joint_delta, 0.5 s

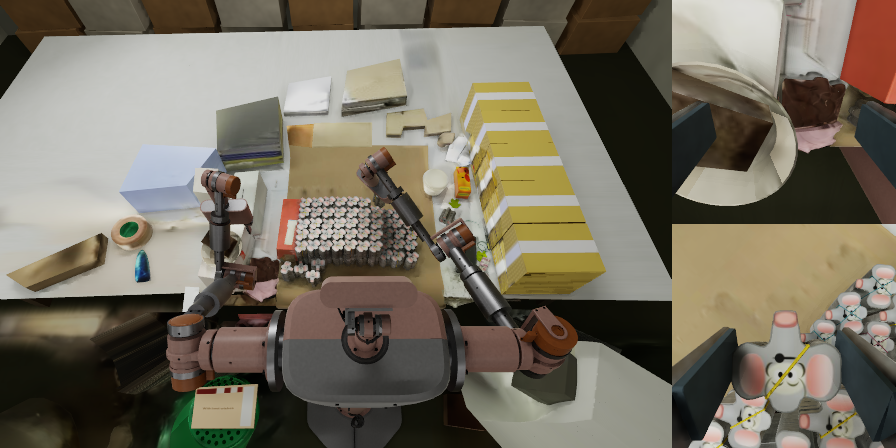R joints 165 -107 -122 -43 3 105 78, 630 -106 172, 34 -27 -90, -74 -66 -9, 52. L joints -127 -88 100 -111 -15 147 -20, 451 412 209, -1 -2 -100, 2 -100 2, 78. Camera -151 39 1281, 50 2 -86, 0 -100 -2

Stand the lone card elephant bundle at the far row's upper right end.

R496491442559541458530495
